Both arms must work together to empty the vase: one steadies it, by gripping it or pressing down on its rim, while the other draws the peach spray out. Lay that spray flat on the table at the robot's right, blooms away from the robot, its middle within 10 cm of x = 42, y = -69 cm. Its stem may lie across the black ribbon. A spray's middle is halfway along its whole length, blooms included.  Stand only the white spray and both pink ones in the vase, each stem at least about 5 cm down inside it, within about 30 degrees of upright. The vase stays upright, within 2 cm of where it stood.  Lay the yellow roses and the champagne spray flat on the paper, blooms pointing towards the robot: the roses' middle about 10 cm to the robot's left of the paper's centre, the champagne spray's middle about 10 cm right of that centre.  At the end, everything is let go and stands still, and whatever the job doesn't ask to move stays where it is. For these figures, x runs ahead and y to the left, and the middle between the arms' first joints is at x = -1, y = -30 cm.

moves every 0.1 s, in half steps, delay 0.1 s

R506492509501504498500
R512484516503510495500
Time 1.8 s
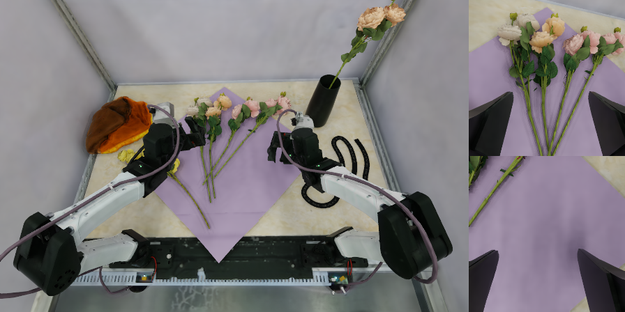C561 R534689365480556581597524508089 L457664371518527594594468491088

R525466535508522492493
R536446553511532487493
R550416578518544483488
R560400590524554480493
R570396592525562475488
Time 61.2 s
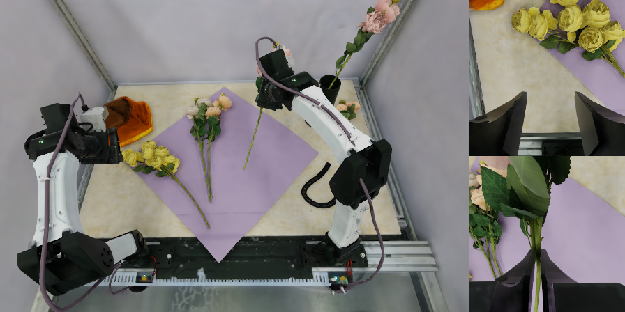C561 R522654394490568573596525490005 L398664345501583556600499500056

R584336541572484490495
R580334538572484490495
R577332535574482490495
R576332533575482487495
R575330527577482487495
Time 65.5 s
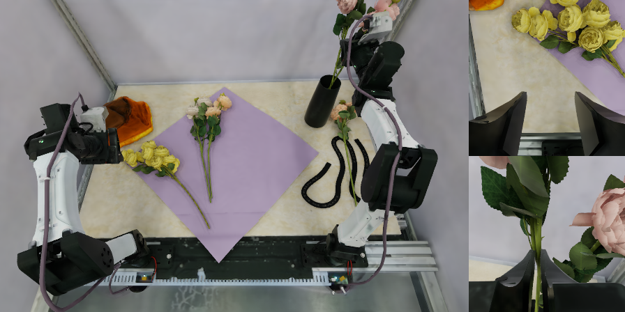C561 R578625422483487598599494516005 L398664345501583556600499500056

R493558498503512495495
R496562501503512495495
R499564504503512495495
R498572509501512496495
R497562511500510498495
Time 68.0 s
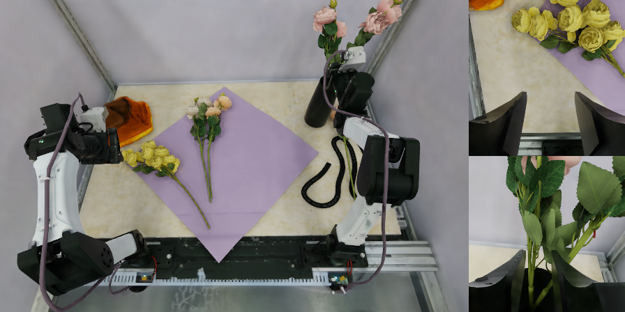C561 R577650421493493600599491507027 L398664345501583556600499500056

R505470406496500499500
R502450399500498498500
R502448407500498498500
R490474426492496500500
R472510439480496501500
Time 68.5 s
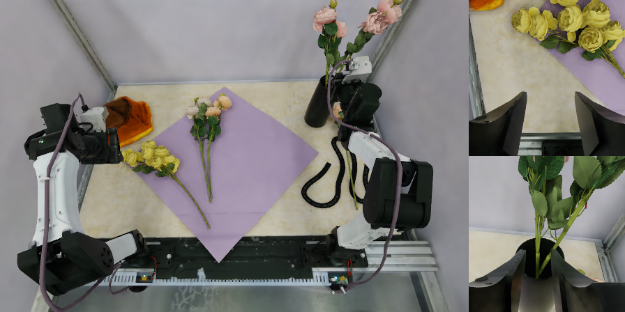C561 R576644405492494600599491507027 L398664345501583556600499500056

R438540451466492504500
R411554456458492506500
R381564462451490508500
R377568462447492509500
R380564464445496510500
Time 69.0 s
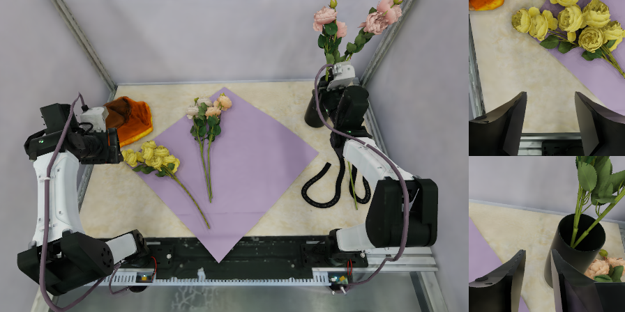C561 R557654398482517597598496519027 L398664345501583556600499500056

R385552467447500511500
R383552469447502509500
R383566467443502510500
R382574463442502508500
R383572459442504506500
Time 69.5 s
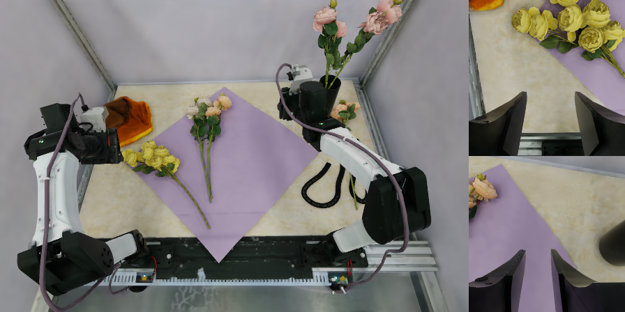C561 R529664392474544586596507526027 L398664345501583556600499500056

R381566460446504505500
R378560458448504505500
R378560456450504504500
R379558454450506504500
R377558454451506504500
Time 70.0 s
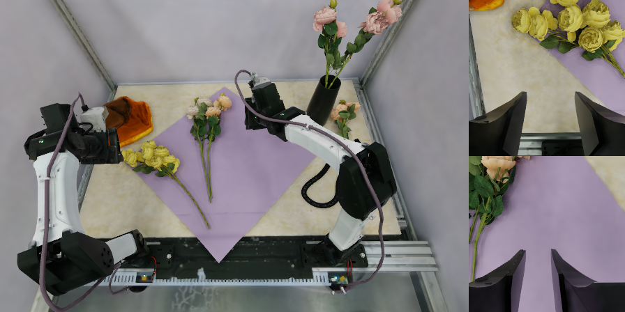C561 R501677386468566568595517527027 L398664345501583556600499500056

R375556455451508502500
R381556453455508501500
R385552452456508498500
R406546453460508498500
R420536458465508499500
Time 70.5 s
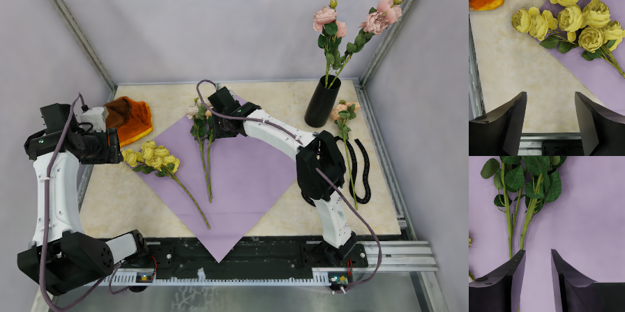C561 R473688380467580550594524523027 L398664345501583556600499500056

R448526465470508497500
R468518469477508498500
R488508476483508496500
R501500481487506497500
R505496486491504498500
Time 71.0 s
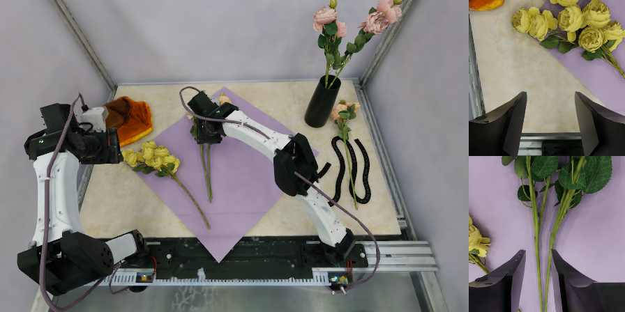C561 R465693376469585542595526518027 L398664345501583556600499500056

R508494490493504498500
R506492492494502500500
R506492492494502500500
R505494495
R503496497
